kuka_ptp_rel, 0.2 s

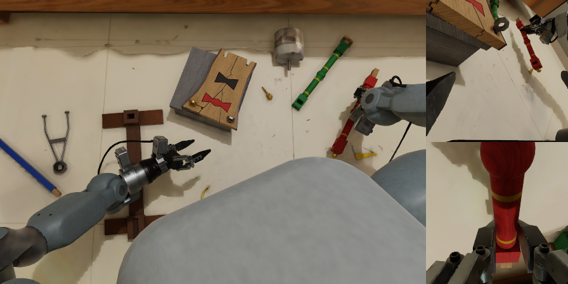R joints -34 16 -64 83 -44 -20 -25, 270 -597 65, 31 -37 -88, 80 60 2, 22. L joints 25 -53 75 -68 -92 -12 42, 311 -50 147, 9 -96 -27, -60 -27 75, 100. Camera 93 13 1203, 20 -9 -98, -41 -91 0

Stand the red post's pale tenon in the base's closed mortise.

R: PTP_REL {A1 1.11, A2 -2.68, A3 1.14, A4 3.90, A5 1.47, A6 0.84, A7 0.18}
R: GRIP(0.0)
L: PTP_REL {A1 0.59, A2 3.99, A3 -0.14, A4 -4.76, A5 -2.12, A6 0.70, A7 -3.11}
L: GRIP(101.0)
